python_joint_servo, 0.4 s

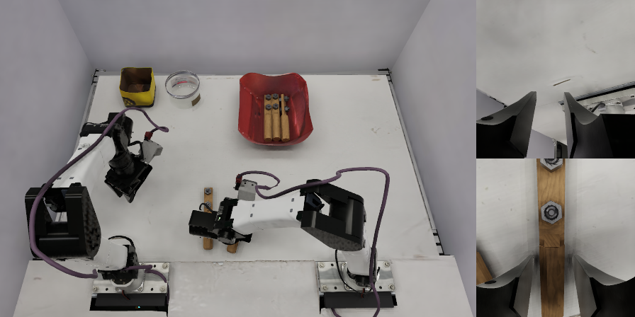R joints 76 115 71 -49 34 98, 138 14 23, 53 -17 -83, -28 -96 2, 45. L joints 1 85 59 -63 0 35, 212 330 104, -1 1 -100, -51 -86 0, 35. Camera -164 18 978, 49 0 -87, -1 -100 0
right.servo_j([1.320, 2.004, 1.238, -0.853, 0.602, 1.702])
right.gripper.move(0.045)
left.servo_j([0.016, 1.480, 1.024, -1.099, 0.008, 0.611])
left.gripper.move(0.035)

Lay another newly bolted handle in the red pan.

right.servo_j([1.320, 2.000, 1.242, -0.852, 0.604, 1.704])
right.gripper.move(0.042)
